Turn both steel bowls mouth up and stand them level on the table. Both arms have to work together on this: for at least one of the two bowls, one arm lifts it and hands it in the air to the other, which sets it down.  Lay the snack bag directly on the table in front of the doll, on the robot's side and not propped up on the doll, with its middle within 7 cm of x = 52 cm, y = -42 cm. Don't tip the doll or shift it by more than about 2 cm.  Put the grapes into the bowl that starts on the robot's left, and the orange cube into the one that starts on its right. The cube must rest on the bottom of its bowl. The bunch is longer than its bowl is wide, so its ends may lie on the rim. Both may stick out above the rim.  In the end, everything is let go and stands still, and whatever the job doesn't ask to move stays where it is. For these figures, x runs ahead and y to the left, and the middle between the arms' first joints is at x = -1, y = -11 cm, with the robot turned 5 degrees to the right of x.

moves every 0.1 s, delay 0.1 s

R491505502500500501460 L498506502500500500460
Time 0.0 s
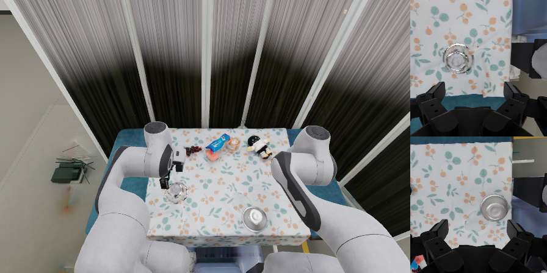C551 R586707355500600503492502400085e579625235 L461713360500600496496496400085e453625245

R482511504500500503460 L495512504500500500460
R469518507500499505460 L492521507500499500460
R460526509500499507460 L489530508500499501460
R458530509499499507460 L486534508500499501460
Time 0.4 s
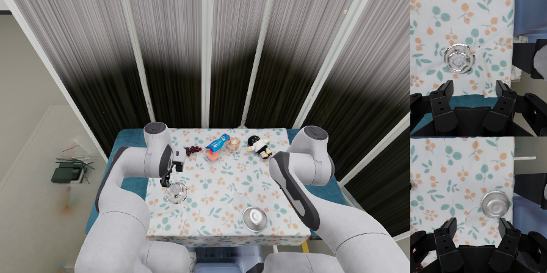C551 R581708357497600503493503400057e579625236 L460714361501600497496497400058e453624246

R456532509499500507460 L484537509500500501460
R456532509499500507460 L483539510500500502469
R455532510499500507468 L482540510500500502478
R468525507499501505478 L485530507499501502488
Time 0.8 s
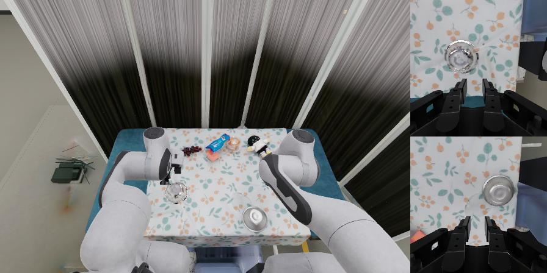C551 R569716359490599503495503400017e581623241 L457723364500600498498498400019e454622251

R468525507499501505488 L485531507
R465525507499501506500 L485532509500501501500
R459528508499501507500 L483536510
R468524506499501505500 L485530507
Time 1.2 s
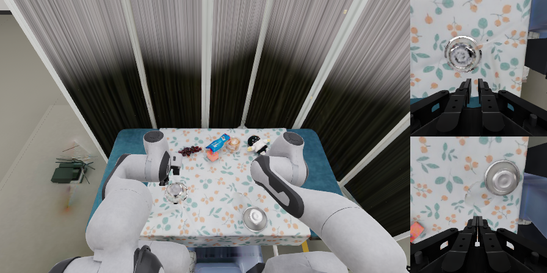C551 R560721362484599503496502400001e582620247 L455731366500600498499498400012e454620258

R467526506499500505499 L485531506
R465527507499500506499 L484533508500501502500
R459529508500500507499 L483536509
R469524506499500505499 L486530506
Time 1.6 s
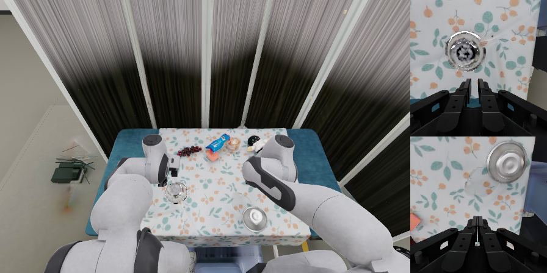C551 R550727364478598502495502400001e582619254 L452739369499600499500499400012e454618265

R468525506499499505499 L485532506
R466526508499499506499 L485533508500501501500
R459528510500498507499 L483537509
R468523508500498505499 L485530506
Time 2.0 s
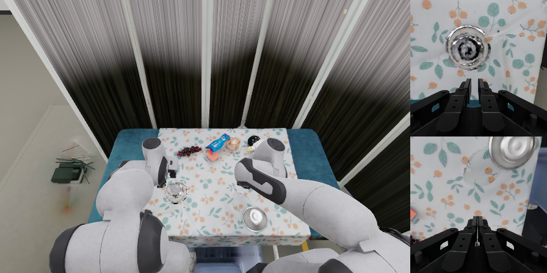C551 R540733365473596502495501400001e581617262 L449746371499600499500499400012e454617274

R467524510500498505499 L485532506499501502500
R464525512500498506499 L484533508
R459527513500498507499 L483536510500500502500
R468523511499498505499 L486529508
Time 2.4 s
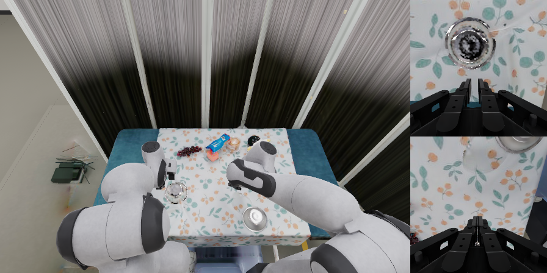C551 R531739367467595502496501400001e579617270 L446754373498600500501500400012e454617283

R467525511499498505499 L486529508
R464526513500498505499 L485529510
R459528514500498507499 L484531512
R455531514500498507499 L485529511
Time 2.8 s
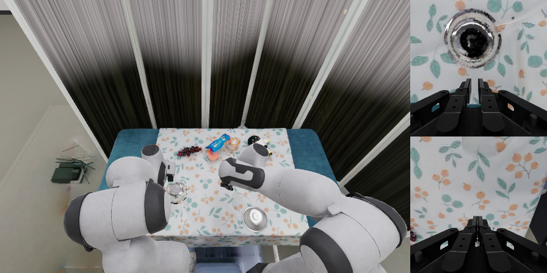C551 R521744369462593501497500400001e575617279 L443761375498600500502500400012e453618292

R454533514500498507499 L486527509
R454534515500498507499 L488523508500501501500
R466527512500498505499 L491517506
R466527513500498505499 L493512505
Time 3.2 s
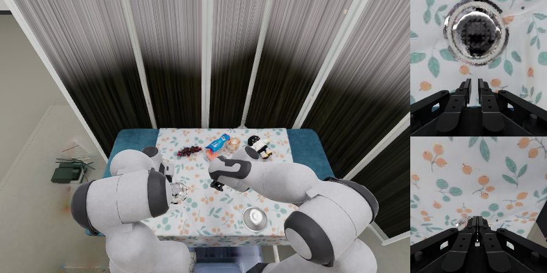C551 R509751371455589501498500400001e570620290 L441767376497600500502500400012e453619300

R464527514501498505499 L495508503
R459529514501498506499 L495505503
R467524511501498504499 L495504502
R468526511501499504499 L495504502
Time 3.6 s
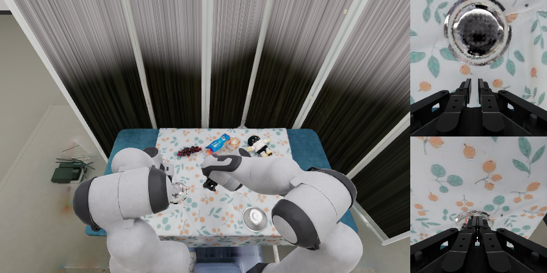C551 R500757373451587500499499400001e565623298 L440769377497600500502500400012e453620302

R470524511501499504499 L495505501
R470523511501499505499 L495505501
R472522510501499504499 L495505501
R476520509501499503499 L495505501
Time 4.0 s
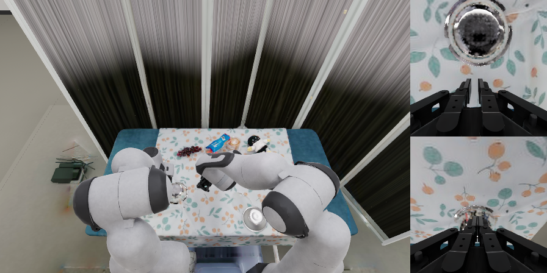C551 R492762375447585499500499400001e561627305 L440769377497600500502500400012e453620302

R480517508 L495505501
R483515507501499502499 L496505501
R485513506 L497504501
R487512506501500502499 L499502501
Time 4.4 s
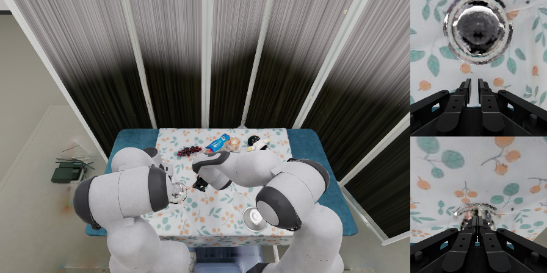C551 R487765377445583498501499400001e558630310 L439769377497600500502500400012e453620303

R488512505
R488512505501500502499
R489511504
R491509504
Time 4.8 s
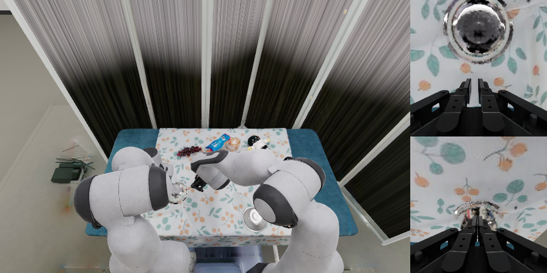C551 R484767377443582498501499400001e557632312 L439770377497600500502500400012e453620304

R494508503
R496507503
R496506502
R497506502
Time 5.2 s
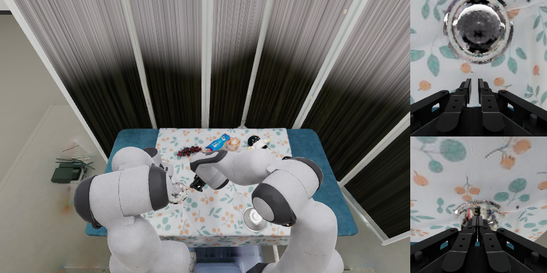C551 R483768378443582498501499400001e557633313 L439770377497600500501500400012e453620304

R497506502
R497506501
R497506501
R497506501
R497506501
R497506501
R497505501
R498504502
R499502502
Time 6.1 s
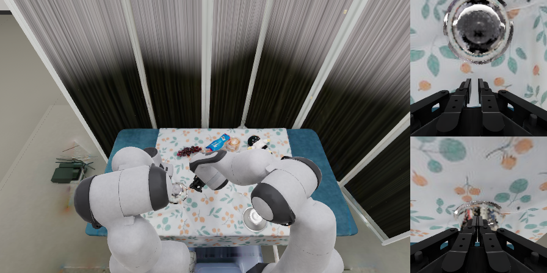C551 R483769378443582499501499400001e556633314 L439770377497600500501500400012e453620304

R499500502
hold
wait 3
R497511499 L498514499499500503500
R494522498501500501499 L497528497499499506500
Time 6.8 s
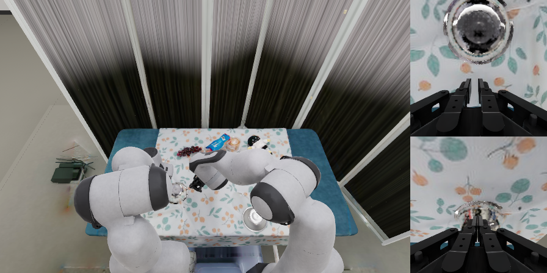C551 R482769378443582499501500400001e556634314 L439770377497600500501500400012e452621305

R493529498 L496534497499499506500
R494533499 L497536497499498504500
R494528501 L499529498499498502500
R494522503 L500522501499498500500
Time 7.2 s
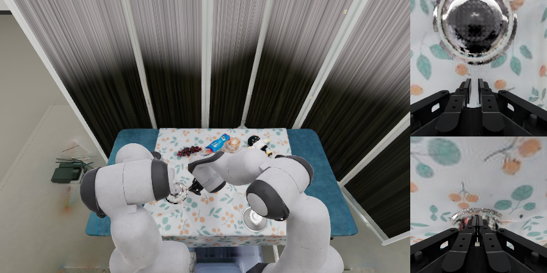C551 R481776377443582500501500400001e554637318 L438778376492600500500500400012e452623312

R494515504 L501516503
R495510504 L501512503500498499500
R496506503 L502509503501498498500
R497504503 L503508502501497497500
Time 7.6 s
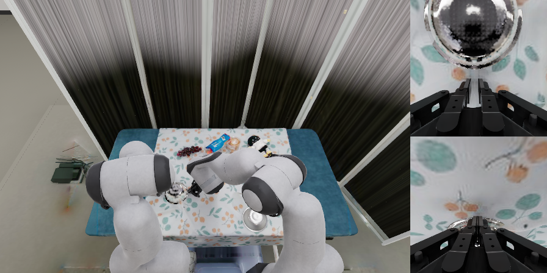C551 R479782377443582499501500400001e552641322 L438783376492600499500499400012e452626317

R498502502 L503508501500498497500
R498501502 L503507501500498497500
R497500502 L503507501500499497500
R496500502499500500499 L503509501500499497500
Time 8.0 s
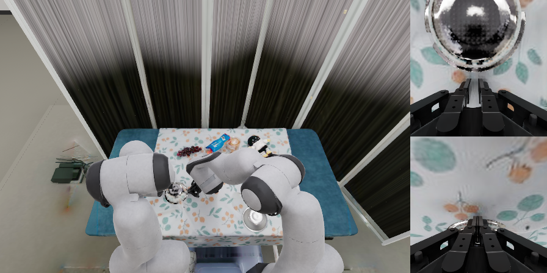C551 R479783377443582499501500400001e551642322 L439784376495600500501500400012e451627319

R494500502 L503510501
R492500501 L503511500
R490500500 L503511500
R488500500 L503512500
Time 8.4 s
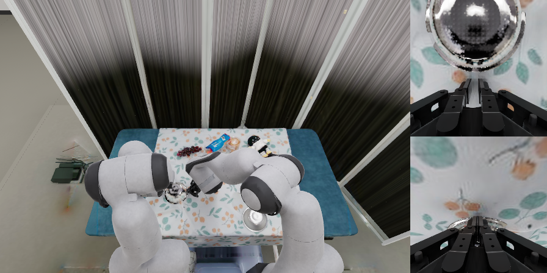C551 R477782377442581500501500400001e551642323 L439784377496600500501500400012e450627319

R488500500 L503511500
R488500500 L504511500
R492500500 L504511500
R491500499 L503510499
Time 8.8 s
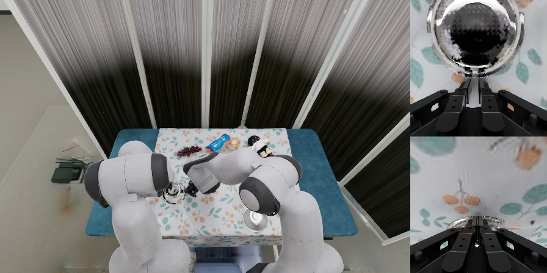C551 R475782377442581500501501400001e550643323 L439784377496600500501500400012e450627319

R488499499 L502509499
R488499499 L501509499
R485499499 L500509499
R482499498 L499509500
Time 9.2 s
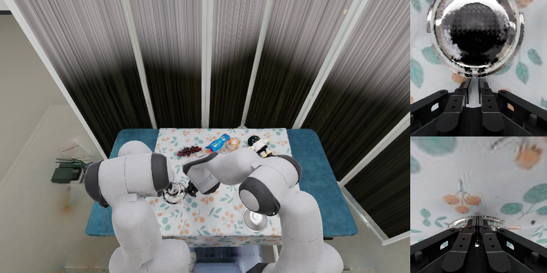C551 R475782378442582500501501400001e550643323 L439784377496600500501500400012e450627319

R482499498 L499509500
R483499498 L500509499
R485499497 L502509499
R486499497 L503509498
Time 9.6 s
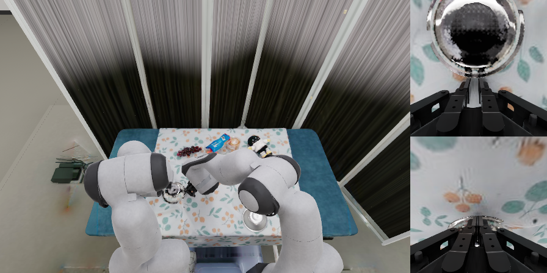C551 R474782378443582501501501400001e549643323 L438784377496600500501500400012e450627319

R486499497 L503509498
R486499497 L503509498
R486499497 L503509498
R487499497 L503509498
R487499497 L503509498
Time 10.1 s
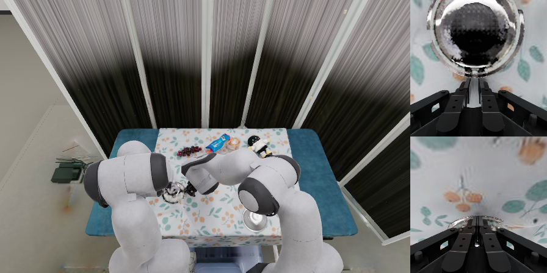C551 R473782378443582500501501400001e549643323 L437784377496600500501500400012e450627319

R487499497 L504509498
R487499497 L504509498
R488499496 L504509498
R488499496 L504509498
R488499496 L504509498
R488499496 L504509498
R488499496 L504509498
R488499496 L505509498
R488499496 L505509498
R488499496 L505509498
R488499496 L505509498
R487497498 L504504499
R485496499 L503499499
R486495498 L504497498
R489495498 L507495497499500497500
R493496497 L511492496499500494500
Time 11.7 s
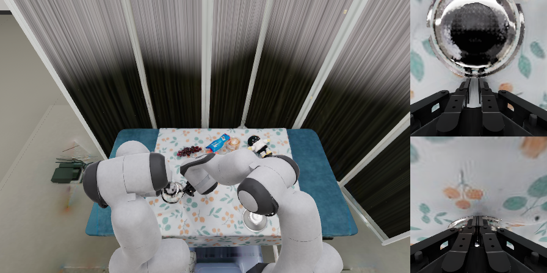C551 R472782378443582500501501400001e549644323 L436784377496600500501501400012e449627319

R496496497 L513488495499500491500
R497496497 L514485495499500487500
R498496497 L515483495499500485500
R498496497 L516484496499501487500
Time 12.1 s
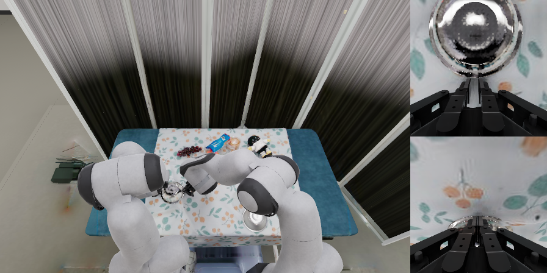C551 R472782378443582500501501400001e548644323 L435783377504600501502501400012e446626317

R499496496 L517484496499501486500
R500496496 L518485496498502485500
R500496496 L518486496498502485500
R500496496 L518488496498502489500
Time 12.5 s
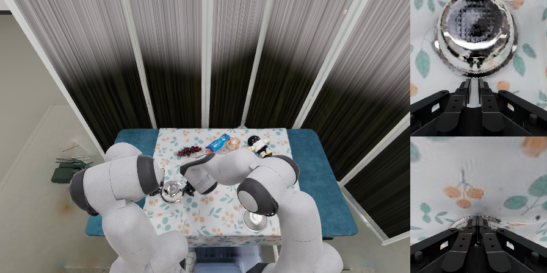C551 R472782378443582500501501400001e548644323 L435780377516599502503502400012e444625314

R500496496 L518491496498501492500
R500497495 L518493496498501495500
R500497495 L518494495498501495500
R500497495 L518494495498501496500
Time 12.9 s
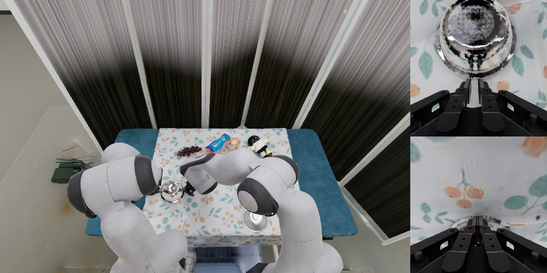C551 R472782378443582500501501400001e549644323 L435779377521598502502502400012e443625313

R500497495 L518494495498501496500
R500497495 L518494495498501496500
R500497495 L518494495498501496500
R500497495 L518494495498501496500
R500497495 L518494495498501496500
R500497495 L518495495498501496500
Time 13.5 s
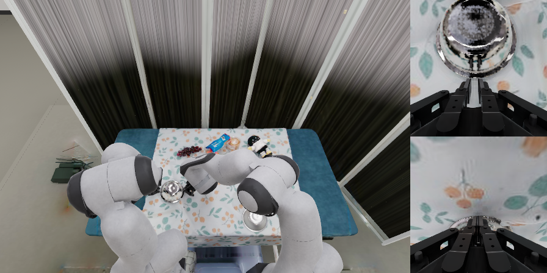C551 R472782378443582500501501400001e549644323 L435779377521598502502502400012e443625313

R500497495 L518495495498501496500
R500497495 L518497494497501496500
R499497495 L517497494497501496500
R499497495 L517498494497501497500
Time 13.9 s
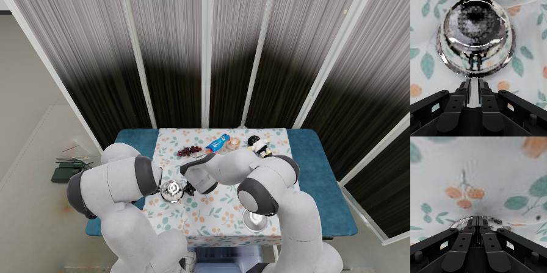C551 R472782379443582501501501400001e549644323 L436778377521598503502502400012e443624312

R499497495 L517498494497501497500
R499497495 L517498494498501497500
R499497495 L517498494498501497500
R499497495 L517498494498501497500
R499497495 L517498494497501497500
R499497495 L517498494497501497500
R499497495 L517498494497501497500
R500497495499499501514 L519493495498501491500
R501497495499499501510 L522488495498501485500
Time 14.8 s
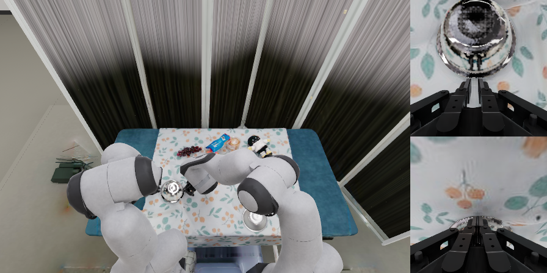C551 R472782379443582501500501400002e549644323 L436778377522598503502502400012e443624312

R502497494499499501520 L524484496498501480500
R500497492498498501510 L524482499498501478500
R498497491498498501520 L525483500498501477500
R497497489498498501511 L525484501499501477500
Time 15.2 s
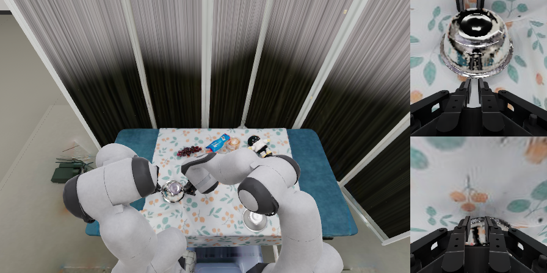C551 R474782380444583502499501400023e549644323 L438774377537593502502501400012e442624310

R498496490498498501510 L525487501499501478500
R501496492 L519489503500500480500
R505496495 L511494504500500483500
R507496496 L506497504500499486500
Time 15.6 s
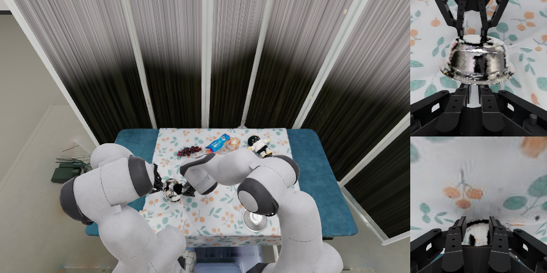C551 R472782378443582500501501400034e549644323 L446769376556583500501499400012e440624310

R507497496 L503501503500499488500
R507497496 L501503501500499490500
R508496496 L497505497501499491518
R509494496 L494507493502500491518
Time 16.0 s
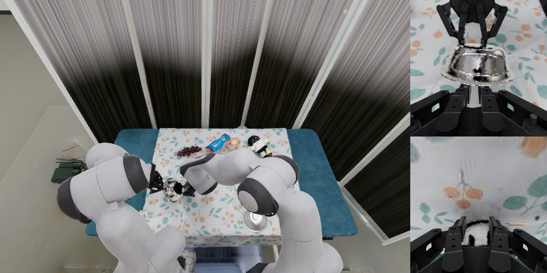C551 R472782378443582500501501400034e549644323 L447769376564577500500499400013e437626311

R509493496 L493507489502500492532
R509491496 L493507486501499493523
R509490496 L495506484498496494533
R508489496 L498504482494493496524
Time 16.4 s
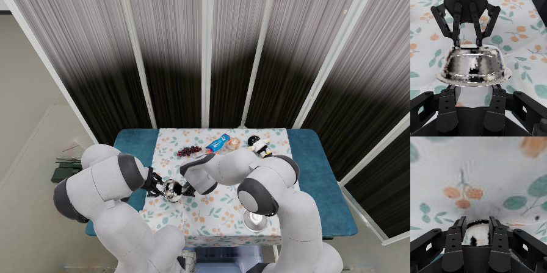C551 R472782378443582500501501400034e549644323 L447771373569572500499501400046e433627312

R508489496 L504502480489488497535
R508488496 L509500478485484497525
R507489496 L509495483481481496516
R507489496 L508490489479480495507
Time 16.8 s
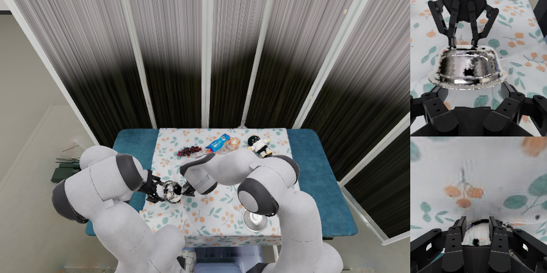C551 R472781378443582501501501400034e549644322 L448772369572570500508492401081e432627312

R506490495 L506485495478479494500
R505490495 L506484499478479494500
R506491495 L506484501477479494500
R506491495 L507484503477480494500
